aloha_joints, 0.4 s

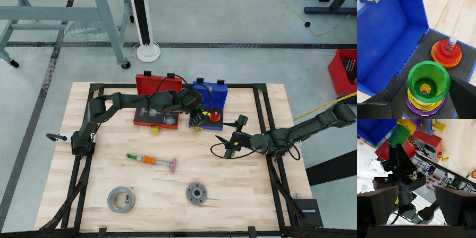R joints 18 49 17 7 46 -14, 43 -178 168, 51 82 -28, -80 32 -51, 55. L joints 16 125 99 -19 -6 -6, 180 -97 115, 29 -64 -71, -91 -42 0, 40. Camera -304 10 1007, 43 -1 -90, 0 -100 1
[0.286, 2.176, 1.720, -0.330, -0.103, -0.107, 0.50, 0.314, 0.862, 0.304, 0.122, 0.808, -0.243, 0.69]

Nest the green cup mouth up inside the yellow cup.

[0.287, 2.183, 1.686, -0.283, -0.097, -0.106, 0.00, 0.314, 0.862, 0.304, 0.122, 0.808, -0.243, 0.70]
